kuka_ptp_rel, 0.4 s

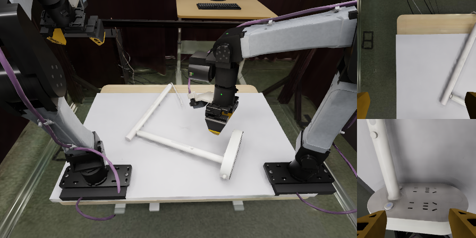R joints 60 97 75 -77 -10 2, 105 -63 126, -22 -3 -97, 83 -53 -17, 56. L joints 12 77 97 -83 6 11, 276 350 315, 47 -1 -88, -1 -100 1, 93. Camera -275 87 541, 70 -4 -71, -3 -100 2

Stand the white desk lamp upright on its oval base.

R: PTP_REL {A1 3.16, A2 2.90, A3 0.79, A4 1.09, A5 -1.39, A6 0.16}
R: GRIP(56.1)
